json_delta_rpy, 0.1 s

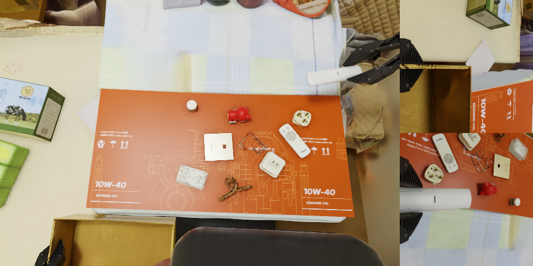R 478 -331 169, -8 57 -82, 99 15 1, 37. L 7 429 9, 72 -2 -70, -2 -100 2, 4. Camera 155 46 776, 24 1 -97, 3 -100 0

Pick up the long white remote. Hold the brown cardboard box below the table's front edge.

{"right": {"position": {"x": -0.4, "y": -0.6, "z": -0.2}, "rotation": {"roll": -0.1, "pitch": 0.1, "yaw": 0.0}, "grip": 0.00}, "left": {"position": {"x": 1.4, "y": -2.1, "z": -6.5}, "rotation": {"roll": -0.1, "pitch": -0.1, "yaw": 0.1}, "grip": 0.00}}
